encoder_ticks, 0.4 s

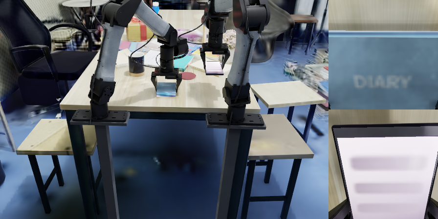R joints 17 84 67 -72 1 16, 237 -185 124, 2 -1 -100, 0 -100 1, 72. L joints -46 109 69 -51 0 -46, 230 12 15, 0 0 -100, 0 -100 0, 84. Camera -930 -32 580, 87 4 -50, 5 -100 0
2236,3000,2808,1224,2060,2234,72,1525,3291,2837,1471,2048,1521,84

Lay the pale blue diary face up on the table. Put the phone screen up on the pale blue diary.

2236,3000,2808,1224,2060,2234,58,1525,3280,2865,1428,2045,1521,98
